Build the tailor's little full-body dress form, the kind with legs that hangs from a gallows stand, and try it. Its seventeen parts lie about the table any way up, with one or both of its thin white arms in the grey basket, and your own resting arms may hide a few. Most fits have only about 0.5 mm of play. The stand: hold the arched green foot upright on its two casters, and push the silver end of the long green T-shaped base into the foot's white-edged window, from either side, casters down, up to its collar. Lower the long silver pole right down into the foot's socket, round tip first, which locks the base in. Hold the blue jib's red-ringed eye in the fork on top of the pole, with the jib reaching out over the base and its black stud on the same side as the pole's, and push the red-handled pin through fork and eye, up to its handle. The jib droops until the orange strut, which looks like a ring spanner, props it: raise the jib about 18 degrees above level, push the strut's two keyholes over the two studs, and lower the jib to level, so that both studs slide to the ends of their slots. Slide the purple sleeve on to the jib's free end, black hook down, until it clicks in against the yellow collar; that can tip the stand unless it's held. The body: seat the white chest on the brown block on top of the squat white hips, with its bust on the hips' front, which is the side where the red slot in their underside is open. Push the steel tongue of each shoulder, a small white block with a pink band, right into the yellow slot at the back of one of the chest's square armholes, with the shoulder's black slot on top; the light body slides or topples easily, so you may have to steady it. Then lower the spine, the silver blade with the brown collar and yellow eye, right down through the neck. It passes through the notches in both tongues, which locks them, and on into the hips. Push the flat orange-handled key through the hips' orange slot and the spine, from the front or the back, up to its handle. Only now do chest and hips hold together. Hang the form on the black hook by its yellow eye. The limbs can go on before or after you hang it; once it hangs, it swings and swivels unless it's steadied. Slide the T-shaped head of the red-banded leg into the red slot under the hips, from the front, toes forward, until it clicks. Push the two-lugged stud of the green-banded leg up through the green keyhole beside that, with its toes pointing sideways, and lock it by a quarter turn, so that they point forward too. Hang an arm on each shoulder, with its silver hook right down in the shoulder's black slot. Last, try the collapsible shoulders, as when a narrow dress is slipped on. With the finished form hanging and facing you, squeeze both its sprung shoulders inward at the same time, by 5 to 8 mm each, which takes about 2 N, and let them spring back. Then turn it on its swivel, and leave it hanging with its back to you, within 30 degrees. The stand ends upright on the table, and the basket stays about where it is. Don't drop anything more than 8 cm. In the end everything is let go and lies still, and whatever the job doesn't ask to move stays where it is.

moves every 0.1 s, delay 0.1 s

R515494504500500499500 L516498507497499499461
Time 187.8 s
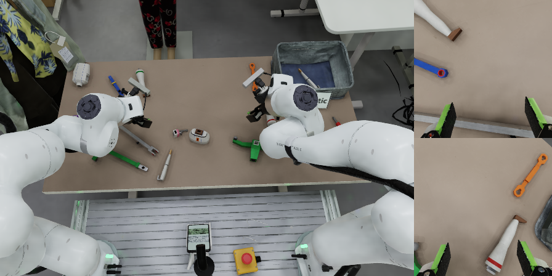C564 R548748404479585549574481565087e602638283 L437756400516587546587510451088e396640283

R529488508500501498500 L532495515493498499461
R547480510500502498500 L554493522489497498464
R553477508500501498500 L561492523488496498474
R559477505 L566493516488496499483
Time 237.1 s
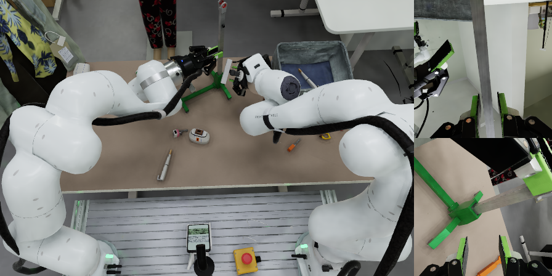C564 R527743439459563566525438575044e596646320 L514720449587500550450501587026e415657327

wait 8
L487500493
L473500486
L463482487501501499500
L465465493501502498500
R483499497495503505485 L470447502501503498500
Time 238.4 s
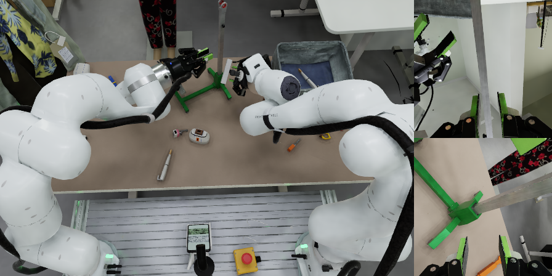C564 R527743439459563566525438575044e595646320 L501713445587499550450501587026e410651320

R467498493491505509485 L474442504500503499500
R446496487486507513488 L473439505
R442496484483510515500 L472440504500502500500
R441496483482510514500 L471441501
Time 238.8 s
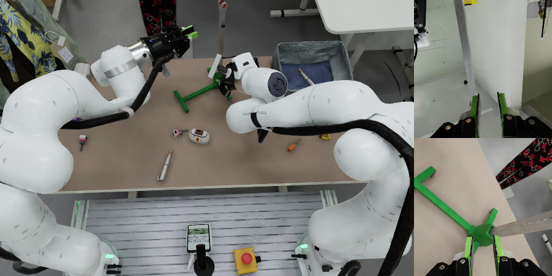C564 R507743433454568558543460581029e590646319 L489686447588497548452502588026e405646310

R466497491490506507500 L483469501
R467497492489507507500 L483468499
R454501492485511509500 L477458497499500501500
R431498491484510510500 L464436495500499502500
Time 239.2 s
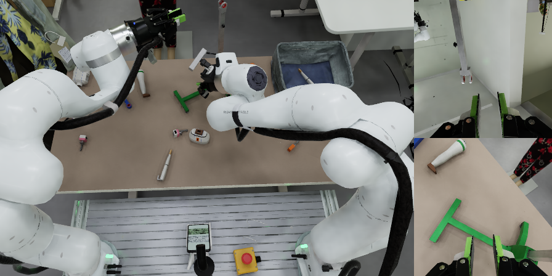C564 R488742427451572549557484580029e581649319 L480668446588497547453502588026e402643302

R436506501487511507500 L467447492500498503500
R444513509489511504500 L477463493
R439516506491511501500 L484475497499499501500
R437515502493511500500 L486479496
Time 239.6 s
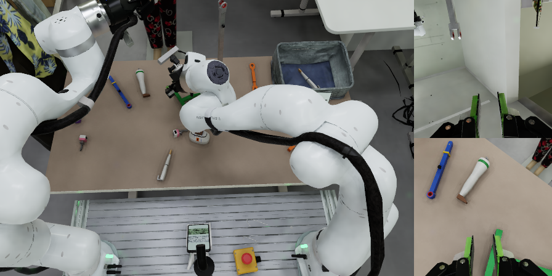C564 R461746426453577543570503571029e565658322 L467648443587499550450501587026e399641293

R439514497497511498500 L495492498
R441513494500511498500
R449508489502509498500 L501502501
R458504489503507498500
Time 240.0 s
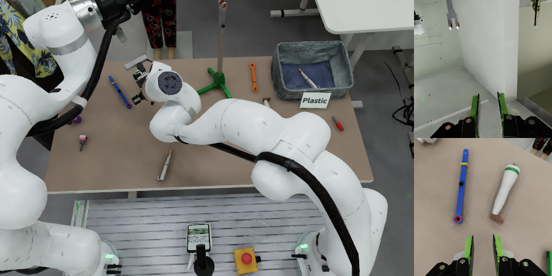C564 R435752420461579548579502561029e547670320 L466646442587499550450501587026e398640291

R473500493502506499500
R480499494502505500500
R492499499
hold
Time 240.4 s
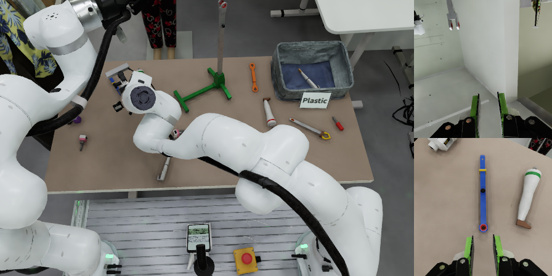C564 R425752416464577553583500556029e540677316 L466646442587499550450501587026e398640291

R504499503
R502499501
hold
hold
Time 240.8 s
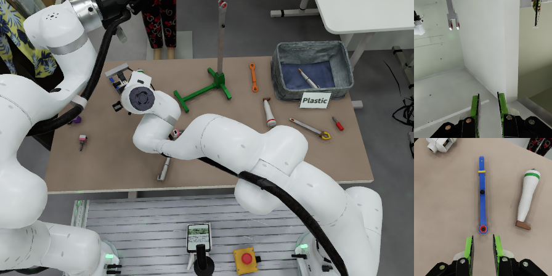C564 R425752417464577553583500556029e539677316 L466646442587499550450501587026e398640292

hold
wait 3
R501501501e501499501
R503503502503501501500e503498502
R504505501505502502500e505496504
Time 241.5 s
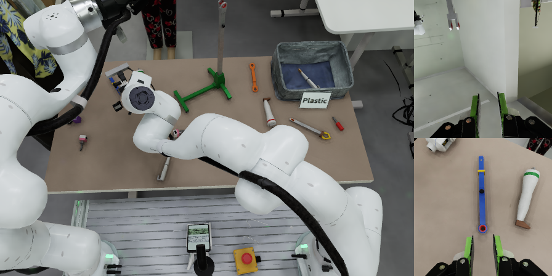C564 R426752417465577554583500555029e540677317 L466646442587499550450501587026e398640292

R503507498505501503500e506495504
R501507495504500504500e506495505
R500505493503499504500e506496504
R500505493502499503500e504497503
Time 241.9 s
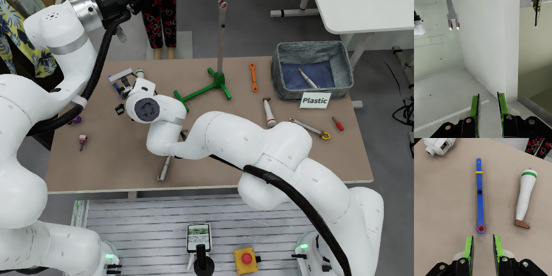C564 R427755415461571559584501555029e542675318 L466646442587499550450501587026e398640292

R500502498e502499501
hold
hold
hold
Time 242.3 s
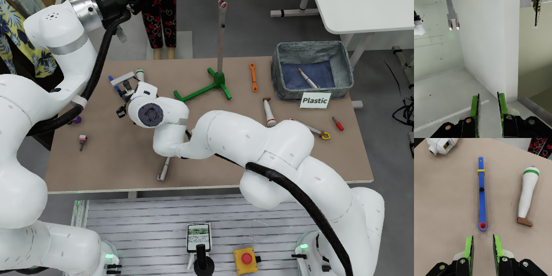C564 R427756415460570559584501555029e542675319 L466646442587499550450501587026e398640292

hold
R495507507
R491515513
R488521518501500499500
R487520518
R487517517
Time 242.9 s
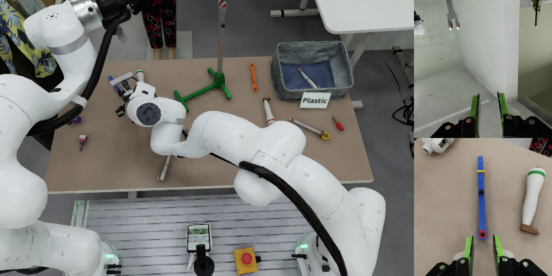C564 R423763421461570559584500555029e539684323 L466646442587499550450501587026e398640292

R488517517
R490516516
R490514514
R492510510
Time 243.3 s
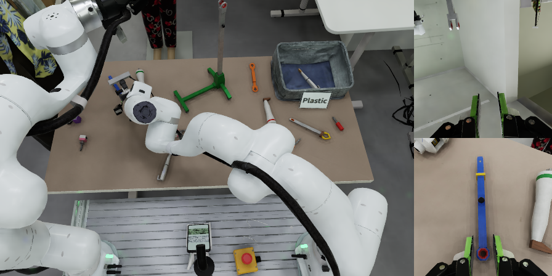C564 R419770427461570559584500555029e536695328 L466646442587499550450501587026e398640292

R494508508
R497504504
R498501501
R499499499500500499471
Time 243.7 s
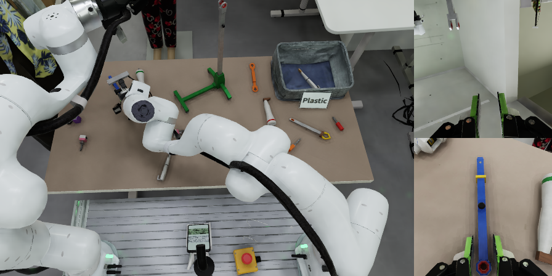C564 R417772429461570560584500555029e536701330 L466646442587499550450501587026e398640292

R500500499500500499471
R500500500500500500474
R500500500500500500484
R500500500500500500488
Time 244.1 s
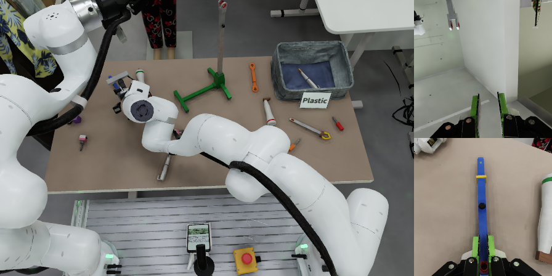C564 R417772429461570560584500555012e536700330 L466646442587499550450501587026e398640292

R500500499500500500488
R500500500500500500488
R500500500
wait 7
R500486500
R501472501
R522466509498500496490
R542472517496499492490
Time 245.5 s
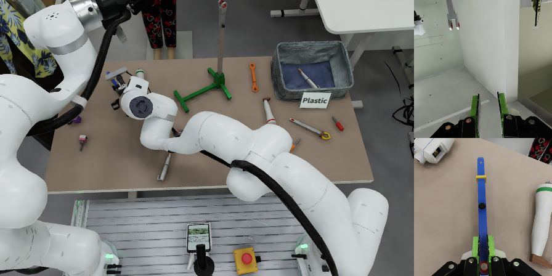C564 R420763430463571560584498555012e539694330 L466646442587499550450501587026e398640292

R557478521494498491490
R558480516493497492490
R559482506492496492490
R560480502491495492490
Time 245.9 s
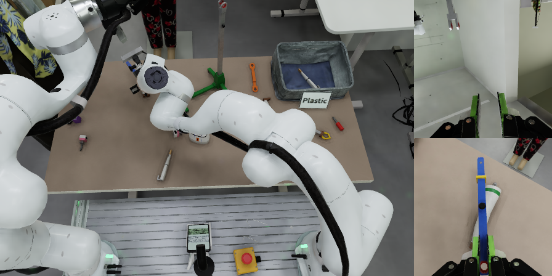C564 R442755439470579553582492557012e549680333 L466646442587499550450501587026e398640292

R561481495491493493490
R560482490490492495490
R560484481490491496490
R558484477490490497490
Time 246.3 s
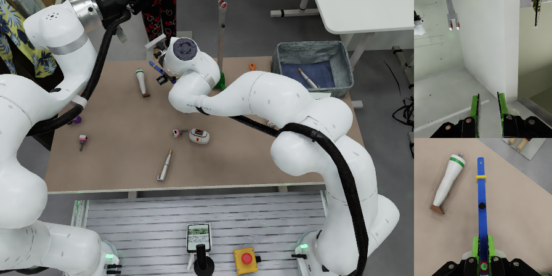C564 R472746438475589538574493567012e567662330 L466646442587499550450501587026e398640292

R554484469491488499490
R553486465491487500490
R550488460492486502490 L504506496507503506508
R545488458492485503490 L508512492515506512508
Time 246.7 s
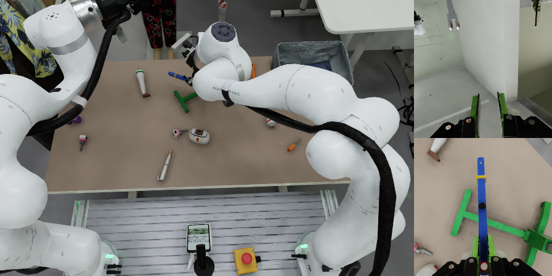C564 R495740425470593521560501580012e582649321 L467647441588501548452495587027e398640292

R537489460493483506490 L511520488521510516506
R531490464493481508490 L512524484526513518500
R518488474495478514490 L512527481528516518500
R509485481497476517490 L510528480529516518500
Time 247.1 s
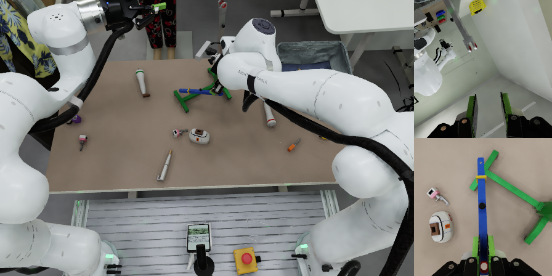C564 R509736411456590501534515593012e590643310 L473656435594511533476452584034e398641294

R500475491502475522490 L508531478529518516500
R495469495505474525490 L507531476528519515500
R492459500510476528490 L503533474528520513500
R493455503513478529490 L501533473528521511500
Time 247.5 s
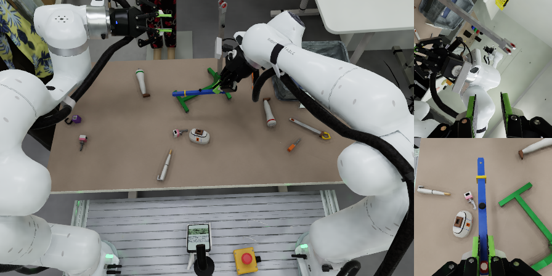C564 R508723409430569485491513599012e593643310 L477670424596525513513419556034e398641297

R494456505514484527490 L498534470527523509500
R496459505514487524490 L496535470526524508500
R498470505512491517490 L494529474521521505500
R499477504509494512490 L494524477518518504500
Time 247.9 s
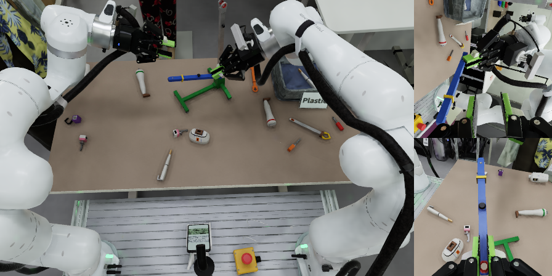C564 R506706411412544480472486595012e595643312 L476684411593536492537408514034e398642300

R499489502504497505490 L494517483513514502500
R499497500 L495512487509510501500
L497506494505505500500
L499502498
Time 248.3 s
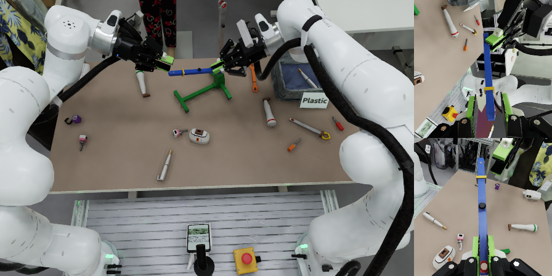C564 R506703412411540480470481594012e595643313 L474690405590540483540409495034e398642301

hold
hold
hold
hold
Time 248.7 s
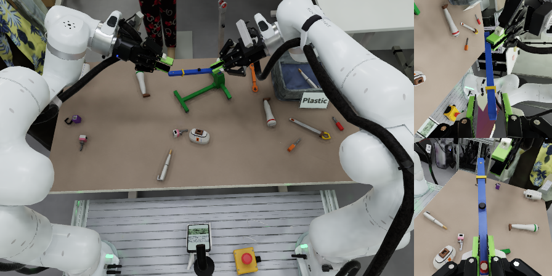C564 R506703412411541479470482594012e595643313 L474690405590540483540409495034e398642301

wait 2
L508502499
L515505497
L520507497
L519507497
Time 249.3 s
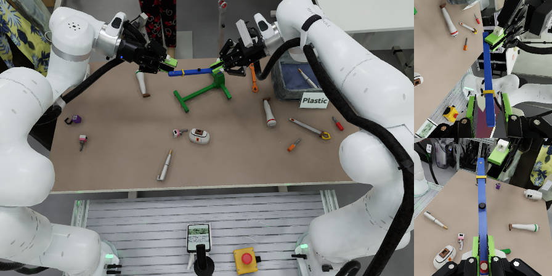C564 R506703412411541479470482594012e595643313 L480692404590540483540409495034e399642301

L517507498
L516507498
L513506499
L509504500
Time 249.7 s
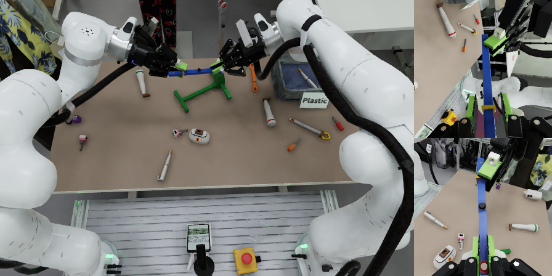C564 R506703412411541479470482594012e595643313 L486694403590540483540409495034e400642301

L504502501
L502501501
L501501501500500499466
L501500501500500499466
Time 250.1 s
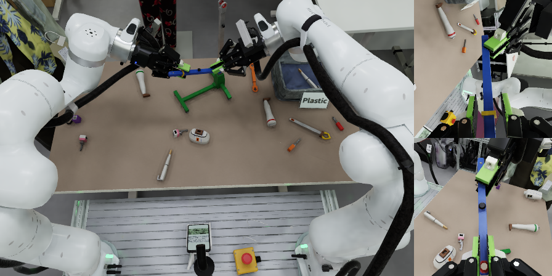C564 R506703412411541479470482594012e595643313 L487695403590540483540408495031e401642301

L500501501500500500469
L500500500500500500479
L500500500500500500483
L500500500500500500483
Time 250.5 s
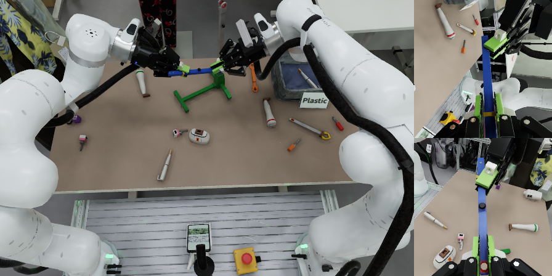C564 R506703412411541479470482594012e595643313 L487695403590540483539408495017e401642302

L500500500500500500483
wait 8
R500500499500500500516
R500500499500500500516
R500500499500500500516
R500500500501501500507
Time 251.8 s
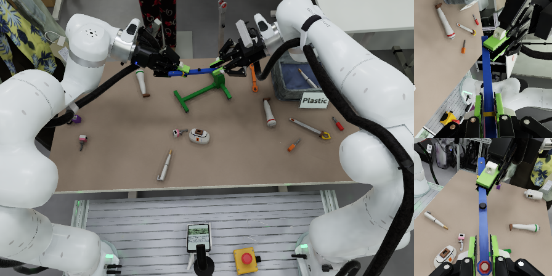C564 R506704412411541479470482594028e595643313 L487695403590540483539408495017e401642302

hold
hold
hold
hold
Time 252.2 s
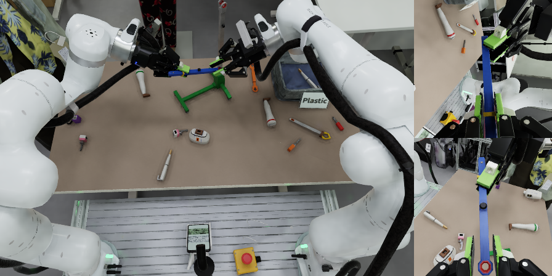C564 R506704412411541480470481594028e596643312 L487695403590540483539408495017e401642302

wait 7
R516493504
R533486507
R550500506494504493500
R553521503489510486500
R551539500487514481500
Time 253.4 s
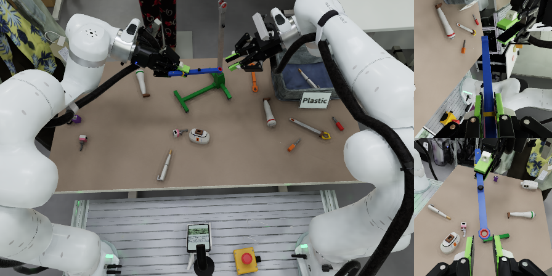C564 R524705415414548484477491597028e598642311 L487695403590540483539408495017e401642302

R553542498486517480500
R557540496487518480500
R558538494488519480500
R559535491489520481500
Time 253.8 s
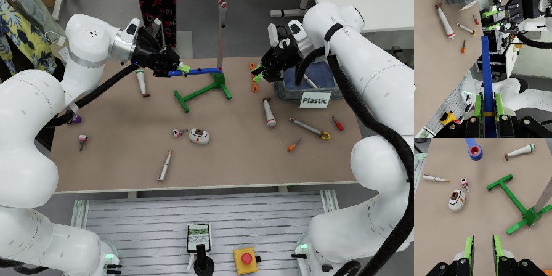C564 R548723415429570494505513599028e600641305 L487695403590540483539408495017e401642302

R560534490489520481500
R562532487490521482500
R562530486491521482500
R563526483493522482500
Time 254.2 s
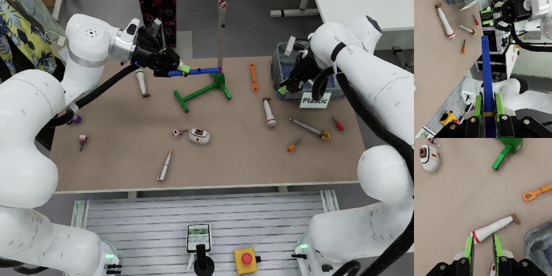C564 R575736411450586502541521589028e601639297 L487695403590540483539408495017e401642302

R563524482493523482500
R564522479495523482500
R564521477496523482500
R562518474498525483500
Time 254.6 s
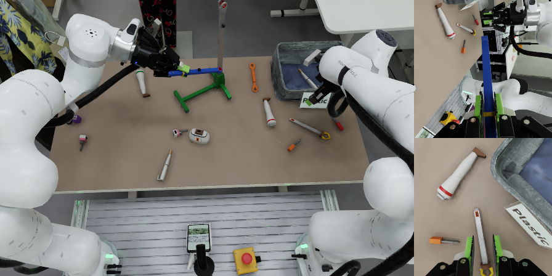C564 R602746404476597509573512567028e602639289 L487695403590540483539408495017e401642302

R561517473499525483500
R553513473501522485500
R544511476503520487500
R531507481503515490500
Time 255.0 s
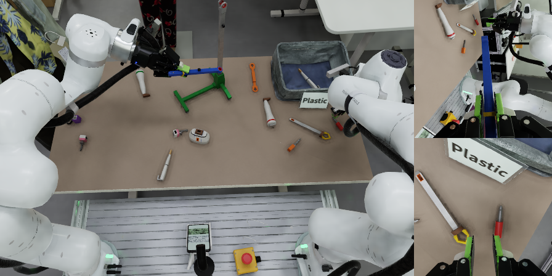C564 R625752394500599515593494537028e600639281 L487695403590540483539408495017e401642302

R522506485502511492500
R510502494501506496500
R504500498
hold
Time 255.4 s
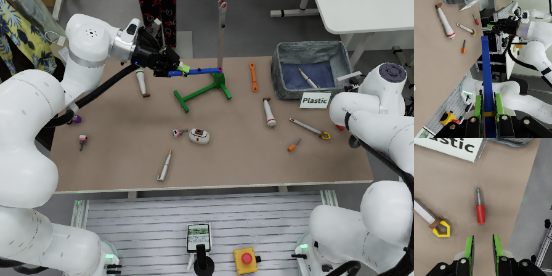C564 R631754391508598516595487528028e598639278 L487695403590540483539408495017e401642302

hold
R502509501499498504500
R503520503498497509500
R504529506499497510500
R503528509500497507500
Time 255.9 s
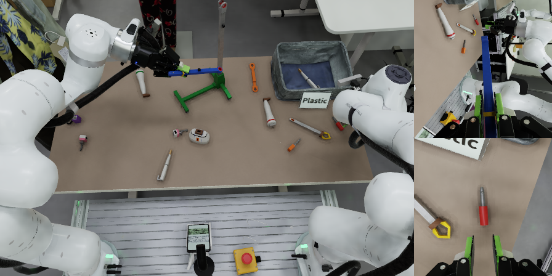C564 R632761391499599514595497531028e601639284 L487695403590540483539408495017e401642302

R498525506500498504500
R498522505
R500517504
R499514503
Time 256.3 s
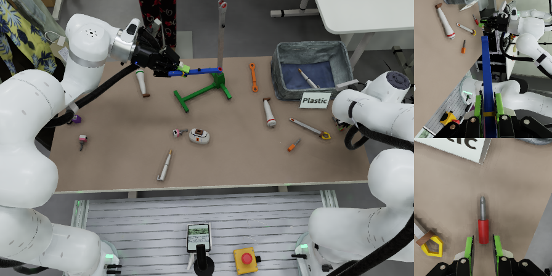C564 R631770393495599514594500533028e604639293 L487695403590540483539408495017e401642302

R500507501
R500502501
R501500500500500500472
R501500500500500500472
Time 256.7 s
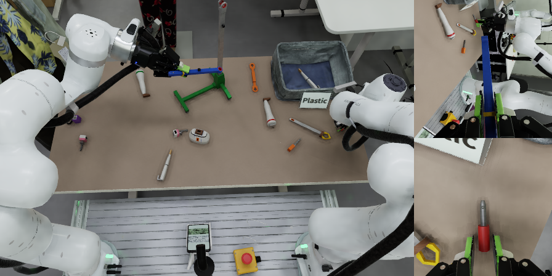C564 R631772394495599514594500533024e605639295 L487695403590540483539408495017e401642302

R500500500500500500475
R500500500500500500485
R500500500500500500485
R500500500500500500485
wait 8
R500486500 L501482501510503503490
R500472500 L502465503520506506490
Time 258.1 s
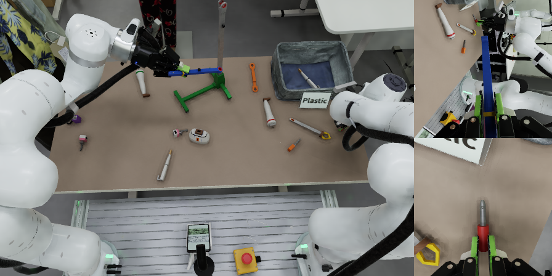C564 R631771394495599514594500533014e605639293 L487694403590541484540409488017e400642300

R486458509499505505490 L501445502527507509490
R473456517498508511490 L500443502530508510490
R461458524498507514490 L498445505530507510490
R460459522499507514490 L499447508529506510490
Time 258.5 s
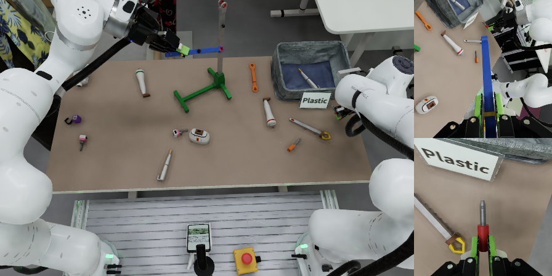C564 R621752400484598513596512525014e604638287 L487669404581559497548430447017e400641295

R457458518499506514490 L500456517527506510490
R455456516498504514490 L501462524527506512490
R455456514498502514490 L506478543525506514490
R455457513498502514490 L510489555525506515490
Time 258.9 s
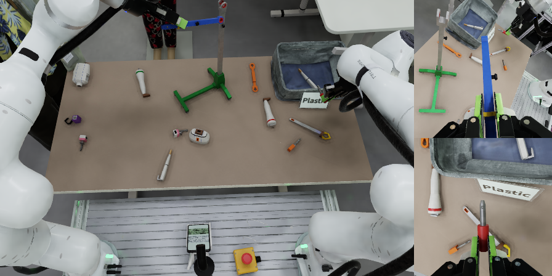C564 R602734406465593512593532518014e604638286 L487652414569570516552467421017e403642298

R454459513498501513490 L512497558522506514490
R455458515498499512490 L511497550519504512490
R455461520497498512490 L504502527511502508490
R455463524497498512490 L501511510504501503490
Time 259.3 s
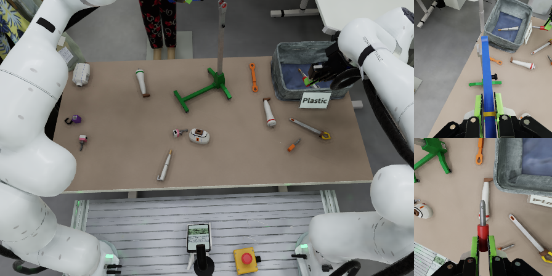C564 R582716411449585509585549517014e604639290 L491652434558575531549498413017e408647312

R454464526497497512490 L499510502
R452464524498496513490 L499503500
R452463522497495513490
R453463521497495513490
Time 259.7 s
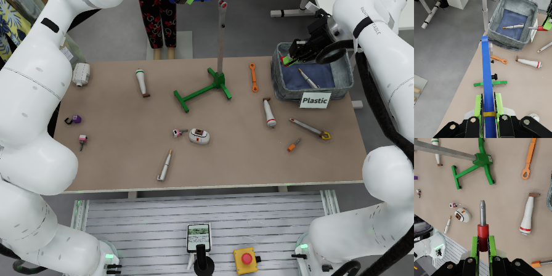C564 R561701421434575502574565519014e602640301 L490654435558575532549499413017e408647312

R452460518497494512490
R452459515497494513490
R453458510496493513490
R454458508496492513490
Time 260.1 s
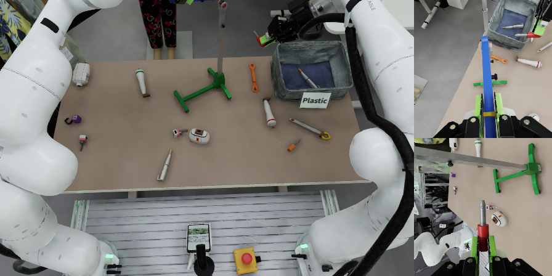C564 R540684426421561492558578522014e600643313 L490655435558575531549499413017e408647312

R460461505497492512490
R465464503497492511490
R478479507498495507490
R487490514499498503490
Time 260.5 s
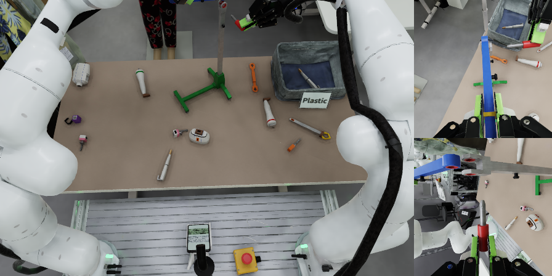C564 R526670427415548481544587524014e597647323 L490655435558575531549499413017e408647312

R494498510
R498497503
R500497499
hold
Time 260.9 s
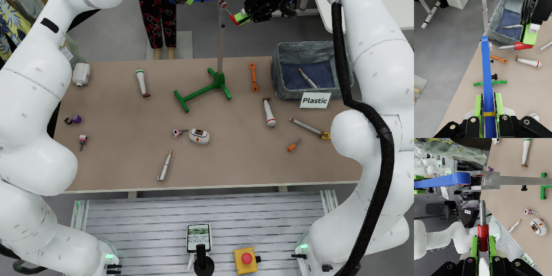C564 R524670430414548481543587523014e596649327 L490655435558575531549499413017e408647312

hold
hold
L500500499501500500490
R500499501 L500501497501499499490
L500502498
